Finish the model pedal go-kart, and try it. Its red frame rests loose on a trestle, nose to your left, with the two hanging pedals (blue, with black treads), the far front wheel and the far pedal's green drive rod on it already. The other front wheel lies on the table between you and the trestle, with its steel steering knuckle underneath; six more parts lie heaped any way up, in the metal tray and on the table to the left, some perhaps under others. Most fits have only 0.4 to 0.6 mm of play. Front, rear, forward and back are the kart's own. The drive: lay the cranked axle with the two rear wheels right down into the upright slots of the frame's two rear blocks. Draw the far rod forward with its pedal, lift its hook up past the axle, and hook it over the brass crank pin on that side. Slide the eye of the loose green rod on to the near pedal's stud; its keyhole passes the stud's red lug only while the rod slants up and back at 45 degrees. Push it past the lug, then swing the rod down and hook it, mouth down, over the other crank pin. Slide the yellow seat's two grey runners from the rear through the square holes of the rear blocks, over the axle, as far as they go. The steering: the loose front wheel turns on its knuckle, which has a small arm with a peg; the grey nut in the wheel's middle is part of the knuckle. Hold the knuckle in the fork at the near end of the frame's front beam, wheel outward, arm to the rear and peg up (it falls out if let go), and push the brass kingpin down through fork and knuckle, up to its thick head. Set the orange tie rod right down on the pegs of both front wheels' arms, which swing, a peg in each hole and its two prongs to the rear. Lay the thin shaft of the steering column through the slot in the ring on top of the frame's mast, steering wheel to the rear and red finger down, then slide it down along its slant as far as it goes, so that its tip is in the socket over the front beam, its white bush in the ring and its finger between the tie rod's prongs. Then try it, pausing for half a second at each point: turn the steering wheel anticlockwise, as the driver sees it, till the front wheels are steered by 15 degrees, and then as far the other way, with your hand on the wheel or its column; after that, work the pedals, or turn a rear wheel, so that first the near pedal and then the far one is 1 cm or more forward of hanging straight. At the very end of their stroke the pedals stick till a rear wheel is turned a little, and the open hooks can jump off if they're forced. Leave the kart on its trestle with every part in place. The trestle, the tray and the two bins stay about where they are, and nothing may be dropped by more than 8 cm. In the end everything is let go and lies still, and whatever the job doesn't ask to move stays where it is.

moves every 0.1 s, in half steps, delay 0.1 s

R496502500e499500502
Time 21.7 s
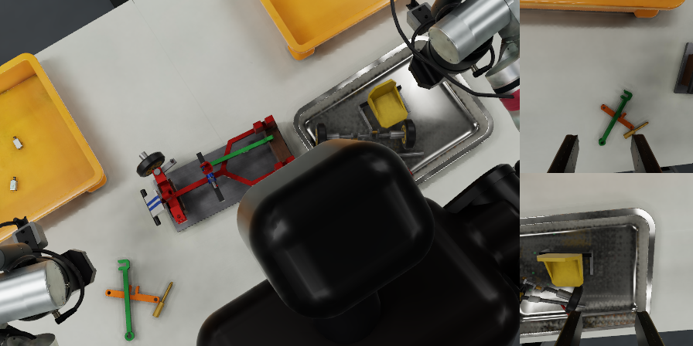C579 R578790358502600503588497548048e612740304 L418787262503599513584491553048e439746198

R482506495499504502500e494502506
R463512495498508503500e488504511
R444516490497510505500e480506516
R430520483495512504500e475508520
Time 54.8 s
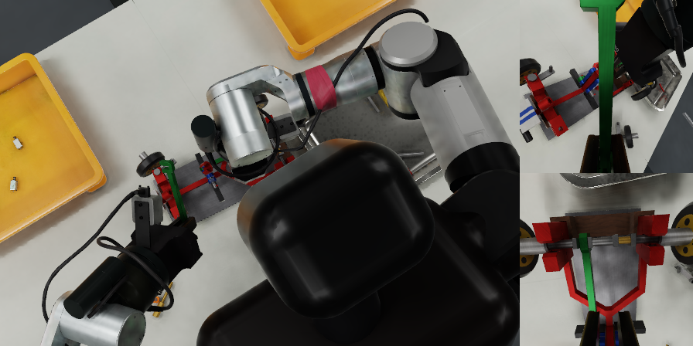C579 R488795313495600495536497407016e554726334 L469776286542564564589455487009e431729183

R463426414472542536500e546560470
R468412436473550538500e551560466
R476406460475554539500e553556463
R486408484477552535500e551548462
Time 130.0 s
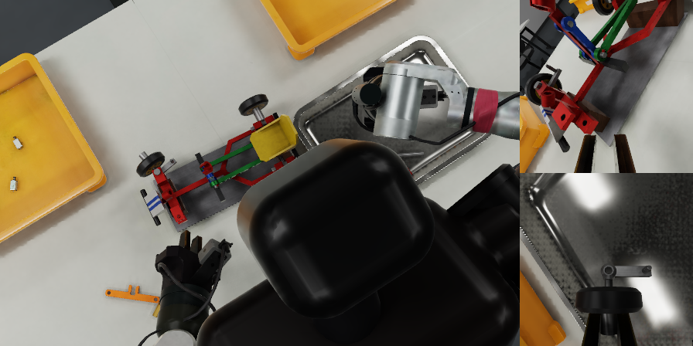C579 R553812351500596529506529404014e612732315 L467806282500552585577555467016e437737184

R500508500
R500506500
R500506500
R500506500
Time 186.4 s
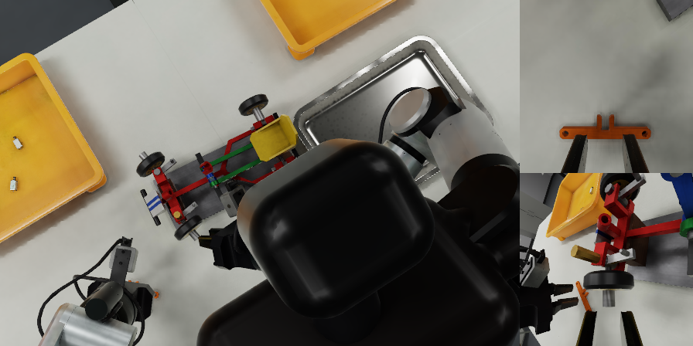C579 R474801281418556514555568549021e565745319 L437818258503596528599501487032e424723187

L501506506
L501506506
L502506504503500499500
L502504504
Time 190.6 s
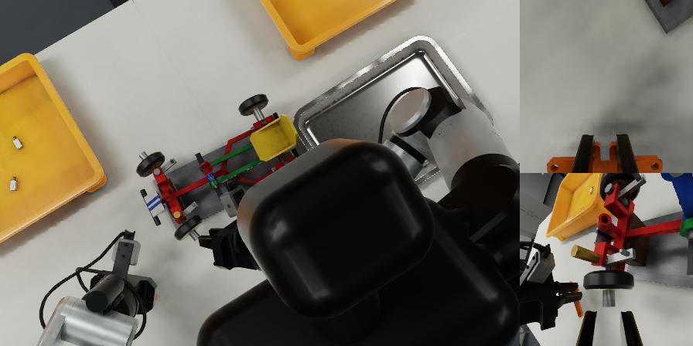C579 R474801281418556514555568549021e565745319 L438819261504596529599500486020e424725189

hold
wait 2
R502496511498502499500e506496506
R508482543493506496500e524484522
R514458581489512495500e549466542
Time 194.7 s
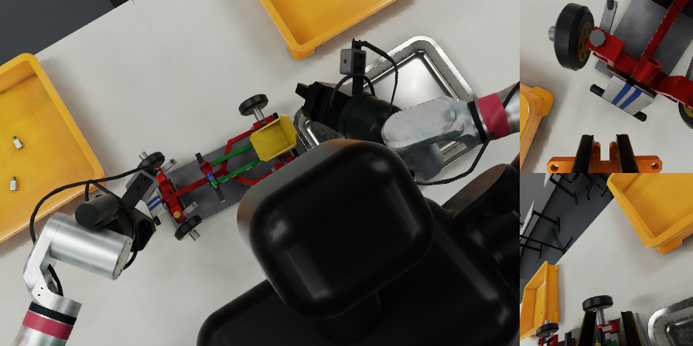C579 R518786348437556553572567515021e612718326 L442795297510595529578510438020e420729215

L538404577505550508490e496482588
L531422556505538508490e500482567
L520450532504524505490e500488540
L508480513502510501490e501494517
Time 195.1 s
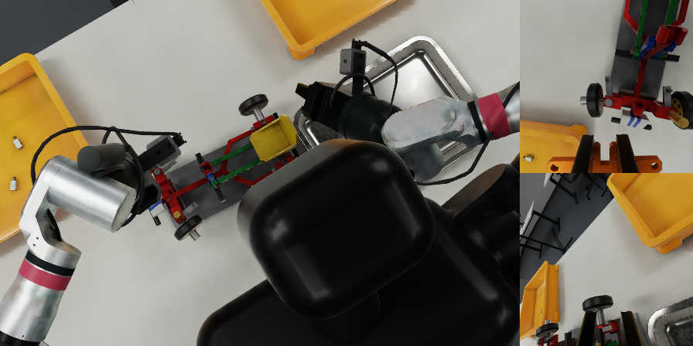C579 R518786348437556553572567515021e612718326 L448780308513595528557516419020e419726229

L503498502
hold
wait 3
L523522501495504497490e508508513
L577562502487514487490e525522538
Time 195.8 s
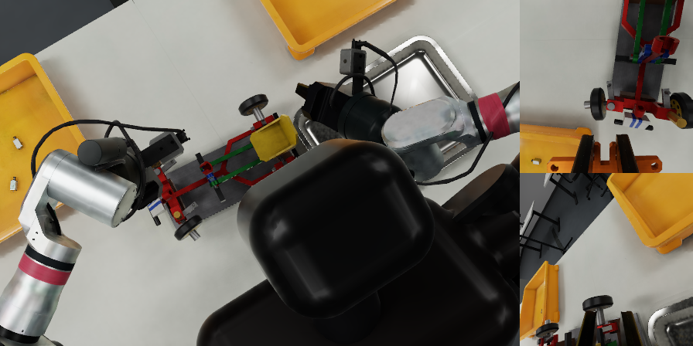C579 R518786348437556553572567515021e612718326 L449781309515595526556514418020e421727233

L620592499481524481490e540532557
L603576495484522485490e535526549
L547534497493510493490e518512524
L509506501
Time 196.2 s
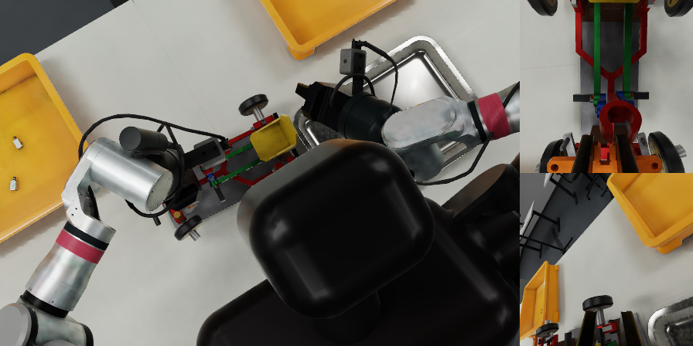C579 R518786348437556553572567515021e612718326 L467794308527595514545501411020e425731239

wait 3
L502504501
L501506503
L502508504
L502508501
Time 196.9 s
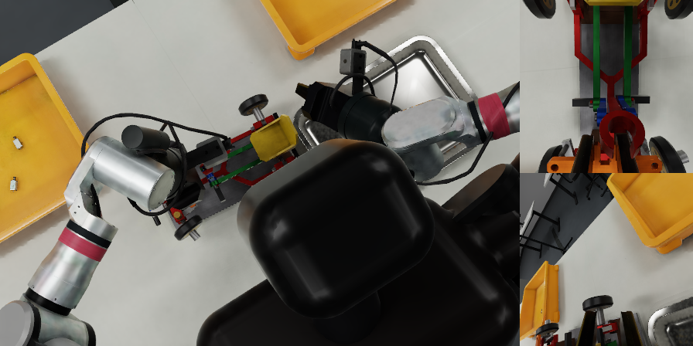C579 R518786348437556553572567515021e612718326 L467795309527595515546501411020e426731240

L503508499
L501508498
L501508498
L501506498
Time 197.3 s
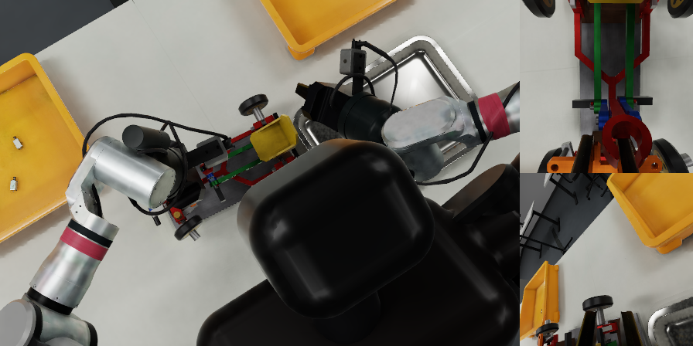C579 R518786348437556553572567515021e612718326 L467796309527595515546501411020e426732240

L502506497
L502506497
L502506497
L503506499
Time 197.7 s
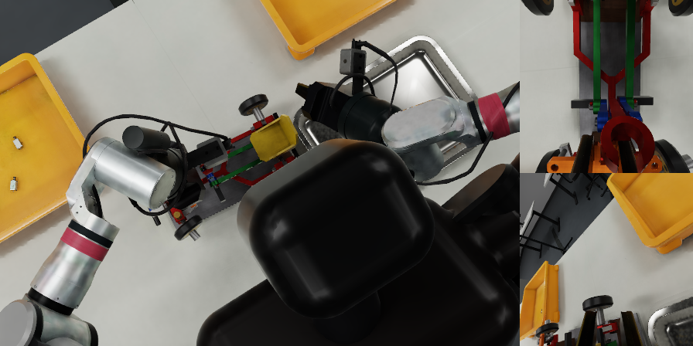C579 R518786348437556553572567515021e612718326 L467797309527595515546501411020e427732240

L503508499
L501508498
L502506497
L502506497
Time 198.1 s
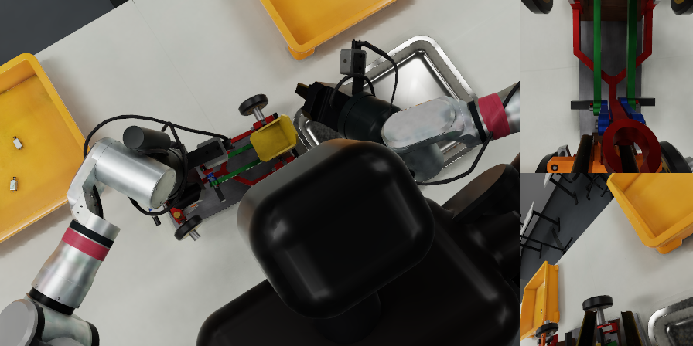C579 R518786348437556553572567515021e612718326 L467798309527595515546501411020e427732240

L501506498
L503508499
L503508499
L502506497
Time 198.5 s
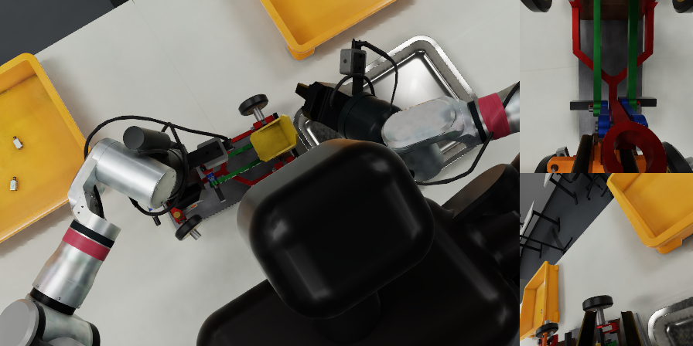C579 R518786348437556553572567515021e612718326 L467799309527595515546501411020e427733240

L502502497
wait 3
L501504498
L502504497
L502504497
L502504497
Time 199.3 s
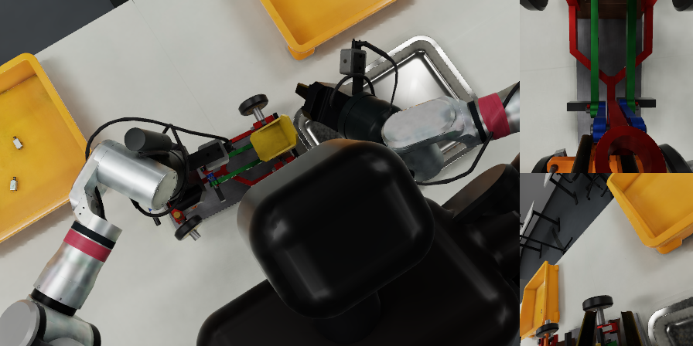C579 R518786348437556553572567515021e612718326 L468799309527595515545501411020e427733240

L502504497
L502504497
L502504497
L502504497
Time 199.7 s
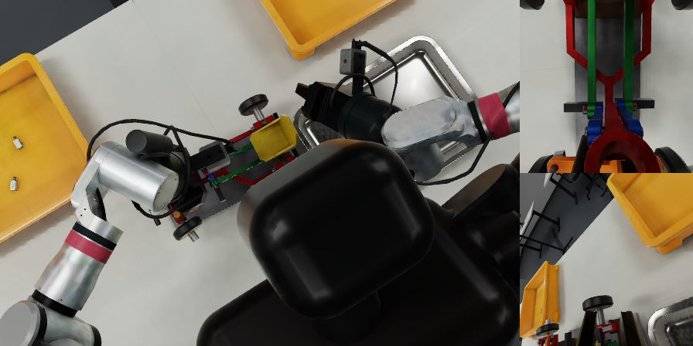C579 R518786348437556553572567515021e612718326 L468800308527595515545501411020e427733239

L503504495
L503504495
L502504497
hold
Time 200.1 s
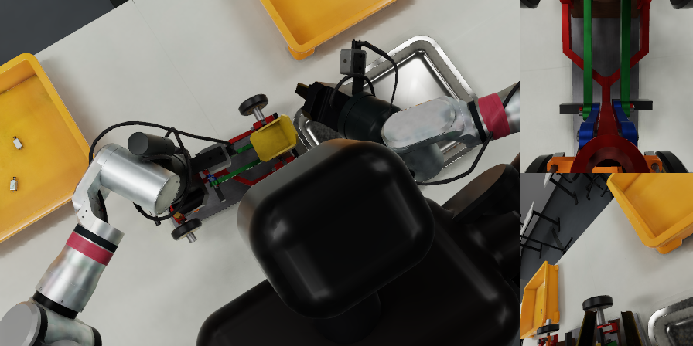C579 R518786348437556553572567515021e612718326 L468801307527595515545501411020e427734239

hold
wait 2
L501502498497498501514
L501502498499498502508
L500500500500500500506
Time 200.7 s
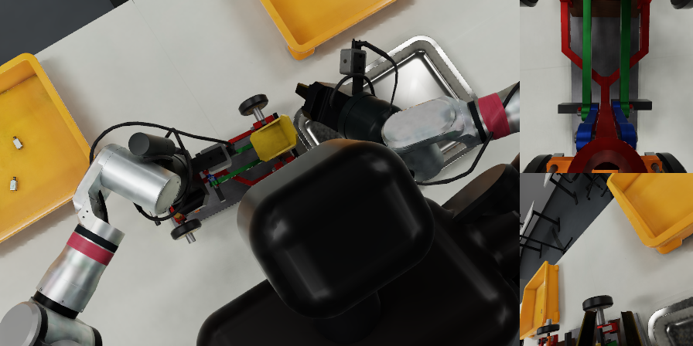C579 R518786348437556553572567515021e612718326 L469801307526595514546500411028e428734239

hold
hold
hold
hold
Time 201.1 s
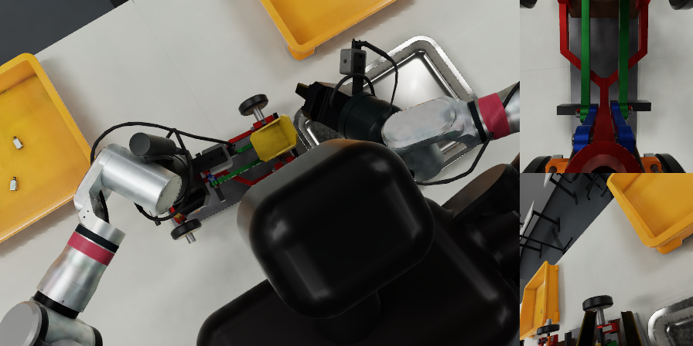C579 R518786348437556553572567515021e612718326 L469801307527595514546500411028e427733239

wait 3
L497490498
L492478497
L492470497
L492468497
L495470497
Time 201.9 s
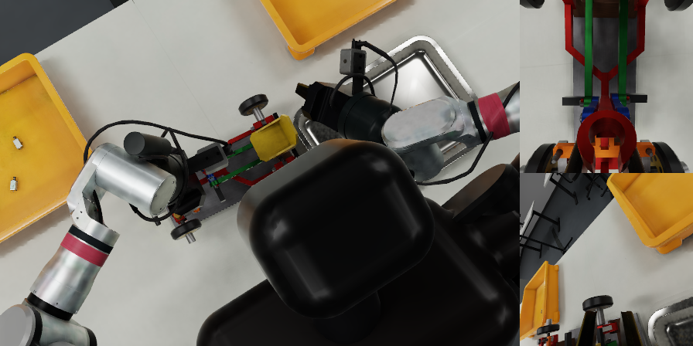C579 R518786348437556553572567515021e612718326 L467796306527595514546500411028e426732238

L497482501
L499494502
L502498501
hold
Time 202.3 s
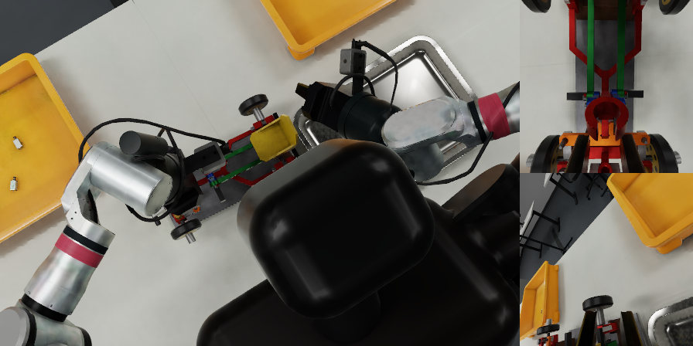C579 R518786348437556553572567515021e613717325 L466794306527595514546500411028e425731238

R519510493494506501500e509498494
R567532474479524499500e527492480
R623552453466542494500e545484467
R648554436461552494500e552476460
R642542435467550493500e546474463
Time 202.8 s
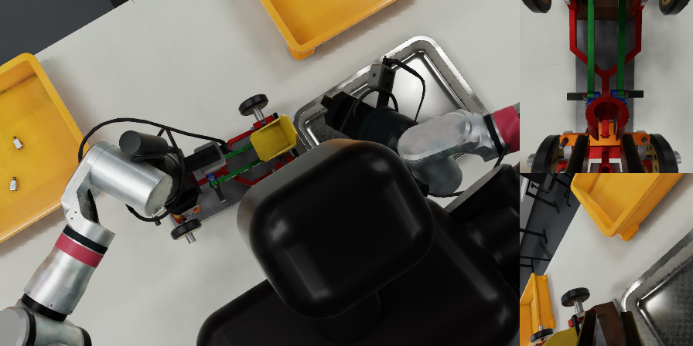C579 R538794340452568556572567481021e618715321 L466794306527595514546500411028e425731238

R596526450478534493500e531480475
R543510478491514496500e512490489
R510502495
hold
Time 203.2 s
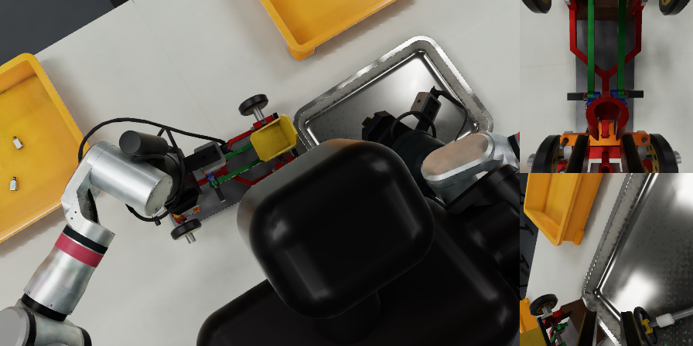C579 R550797334462574555570562464021e623713317 L466794306527595514546500411028e425731238

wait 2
R502504501497508501500e498508499
R503516502490528505500e493528493
R504532500482554510500e483554486
R507542490476572511500e473574480
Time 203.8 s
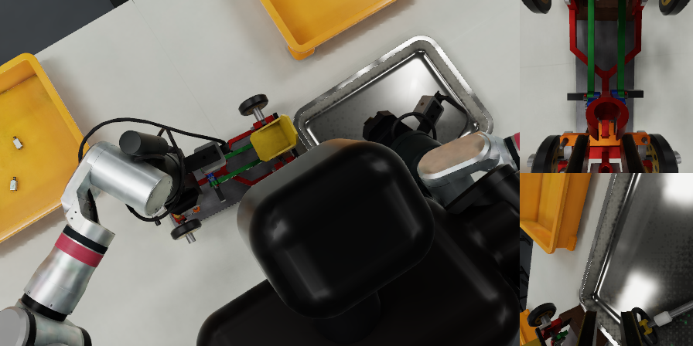C579 R551799334469577556562561451021e622717316 L466794306527595514546500411028e425731238

R503548469470578509500e463582476
R501548451468576505500e457580474
R496540440468568501500e455572473
R492528442474554500500e460558477
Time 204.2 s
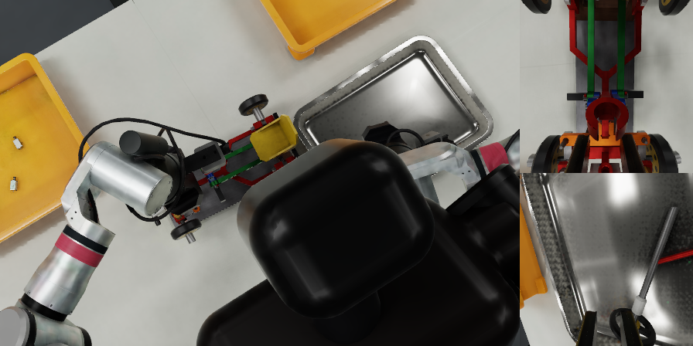C579 R553810325499589546517545413021e615732311 L466794306527595514546500411028e425731238

R492514461484532499500e474534485
R494506484493512500500e489514495
hold
hold
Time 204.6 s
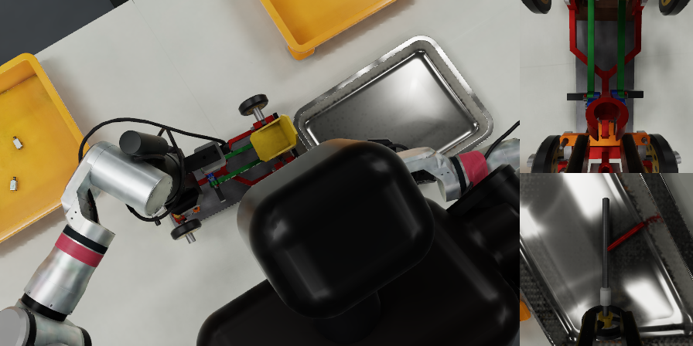C579 R552812319505592539504539408021e610738309 L466794306527595514546500411028e425731238

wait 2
R497510508500500500507
R497520512500500500507
R497526515501500498505
R497526512
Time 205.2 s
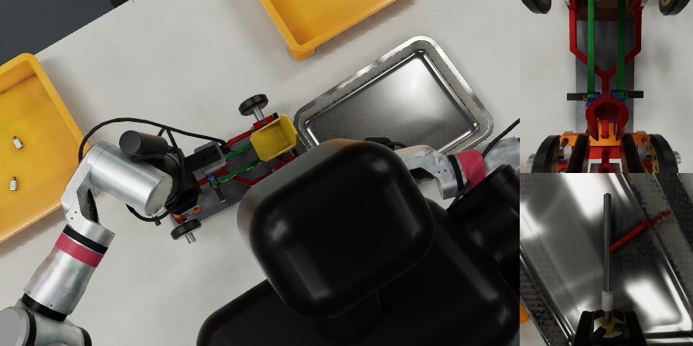C579 R552815322505592539504539408028e610739309 L466794306527595514546500411028e425731238

R497516508
R500516507
R502522508
R501518506
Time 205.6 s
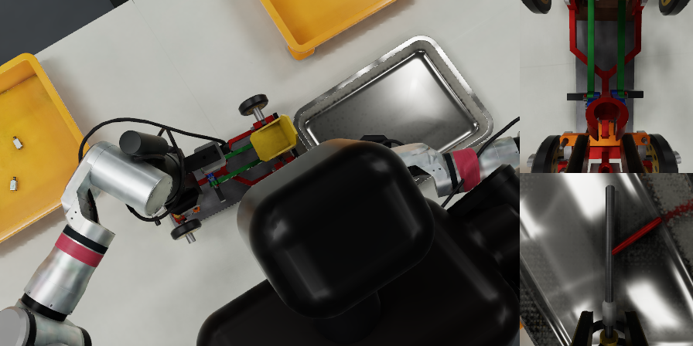C579 R552819324505592539504539408028e608739309 L466794306527595514546500411028e425731238

R501510503
R499508502
R501508503500500500495
R501508503500500500495
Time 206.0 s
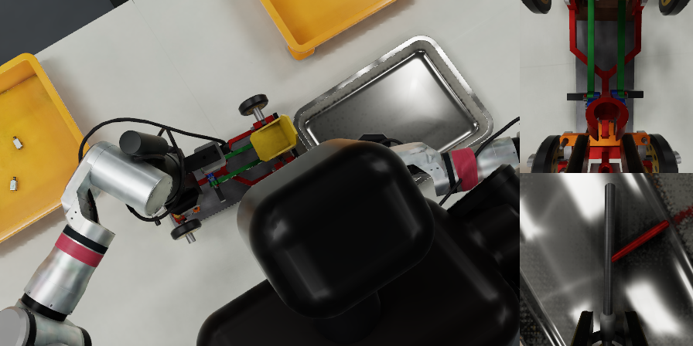C579 R552821324506592539504539408027e608740309 L466794306527595514546500411028e425731238

R499504502500498500474
R499500502500498500476
R500500500500500500488
R501500498500500500488
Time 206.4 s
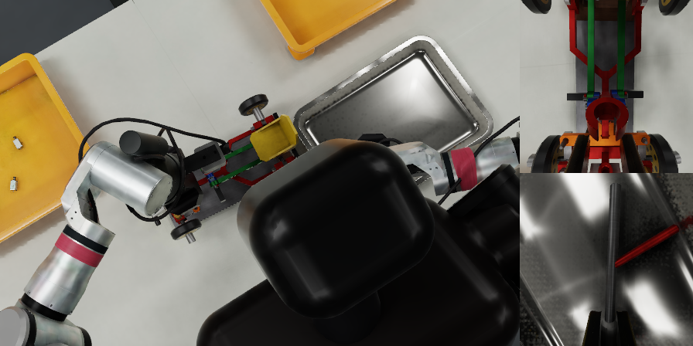C579 R552822324505592539504539408013e608740309 L466794306527595514546500411028e425731238

R501500498500500500488
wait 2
R500488500
R500476500
R500478500
R502478501
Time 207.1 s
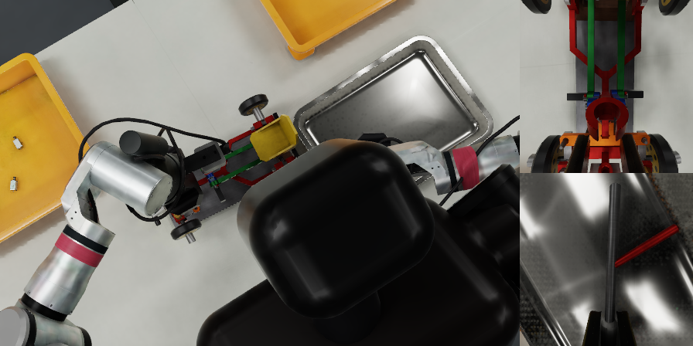C579 R552818324505592539504539408013e609739309 L466794306527595514546500411028e425731238

R502474501
R502470501
R502470501
R501476503
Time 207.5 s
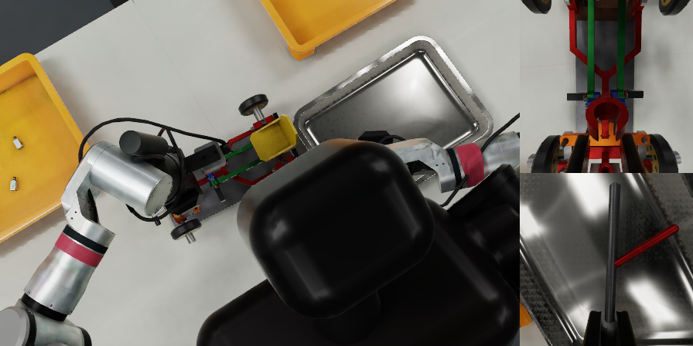C579 R552813324505592539504539408013e610737310 L466794306527595514546500411028e425731238

R501488503
R500496500
hold
hold
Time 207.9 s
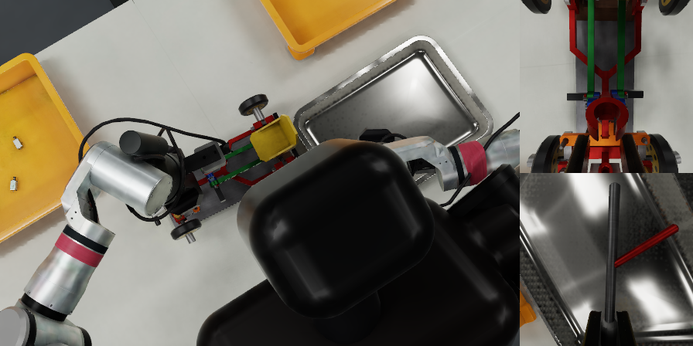C579 R552811324505592539504539408013e610737311 L466794306527595514546500411028e423729235

hold
L460494484493484500500e487494480
L373480446480446501500e462476433
L306464410473420504500e446454396
L336464415478434507500e458454411
L426482457490470505500e482478458
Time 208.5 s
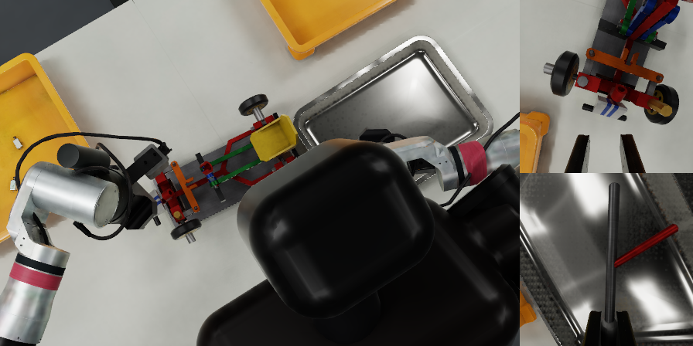C579 R552811324505592539504539408013e610737311 L438788293520598510579491439028e418725226

L486496489497494501500
hold
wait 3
R497498508503498502490e502498501
R488490526509490504490e503492507
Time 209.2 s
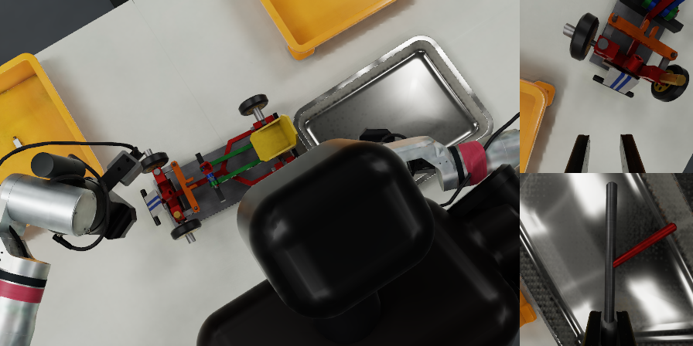C579 R552811325505592540504540408013e610736312 L436787292519598510580490441028e416723222

R478482548519480508490e507482514
R465468568528470511490e510474521
R457454582536460511490e513466525
R446440584542450513490e515458529
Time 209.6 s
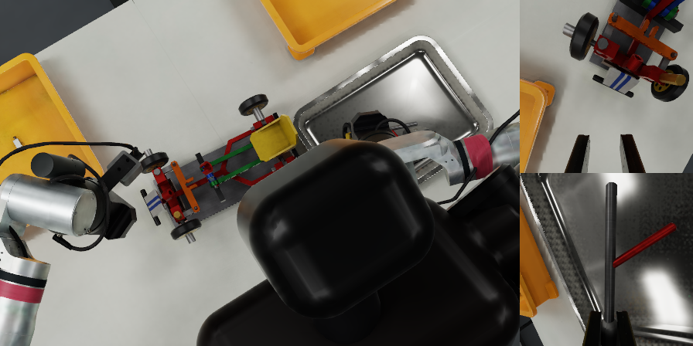C579 R545805337488582556519557420013e612731315 L436787292519598509580490441028e416723222

R438426577547442509490e515452531
R435416563549436505490e515446531
R430410545551430502490e515442529
R434412524554426497490e513440528
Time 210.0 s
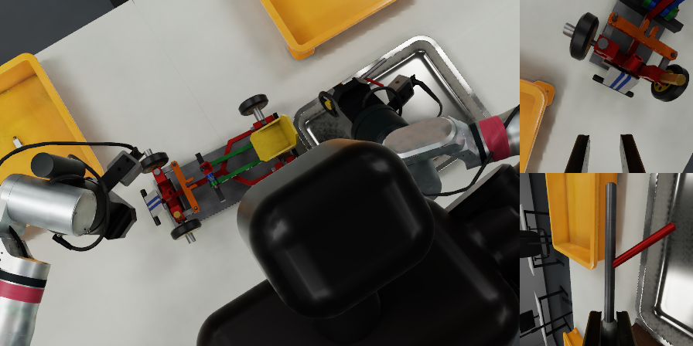C579 R531788351455558568544580460013e615721320 L436787292519598509580490441028e416723222

R441420500553426492490e513440525
R453434481550426485490e510440521
R463448469547430483490e511442516
R477462461542438482490e507446514
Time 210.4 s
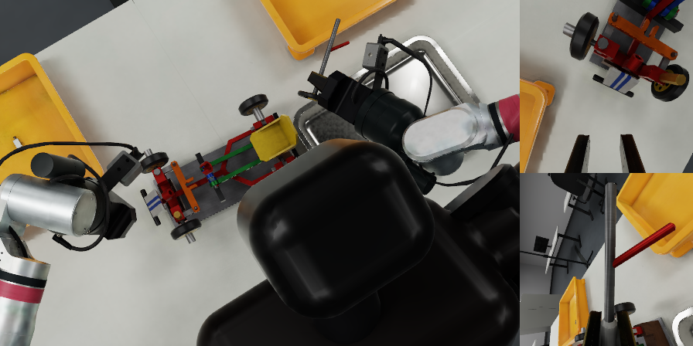C579 R520774348425540553557580519013e617710325 L436787292519598509580490441028e416723222

R488476459538446482490e505452510
R495486463530454484490e505460508
R500494474523466486490e502470504
R503498485514482493490e501482503
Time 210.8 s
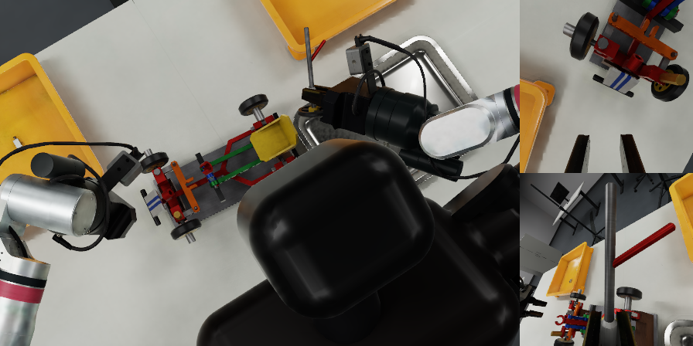C579 R518770340415539535552565555013e618702326 L436787292519598509580490441027e416723222

R502500494505494496490e500494500
hold
hold
R503504499
